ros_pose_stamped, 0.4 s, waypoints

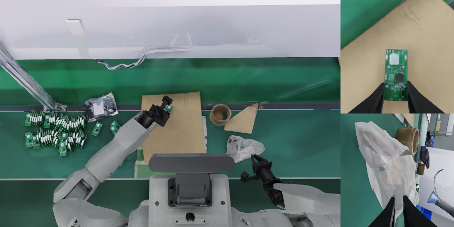R 326 -330 111, 85 28 -44, 42 12 90, 11. L 553 82 54, 48 -33 -81, -59 -80 -3, 31. Camera 32 43 1345, 37 1 -93, 1 -100 0
right_pose: {position: {x: 0.3258, y: -0.3297, z: 0.1106}, orientation: {x: 0.504, y: 0.682, z: 0.433, w: 0.306}}
right_gripper: {position: 0.0109}
left_pose: {position: {x: 0.5534, y: 0.0824, z: 0.0540}, orientation: {x: 0.903, y: -0.301, z: 0.295, w: 0.083}}
left_gripper: {position: 0.0313}

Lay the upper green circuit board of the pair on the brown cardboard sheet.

right_pose: {position: {x: 0.3262, y: -0.3602, z: 0.0718}, orientation: {x: 0.508, y: 0.678, z: 0.424, w: 0.320}}
right_gripper: {position: 0.0000}
left_pose: {position: {x: 0.5648, y: 0.0556, z: 0.0264}, orientation: {x: 0.899, y: -0.303, z: 0.305, w: 0.086}}
left_gripper: {position: 0.0183}
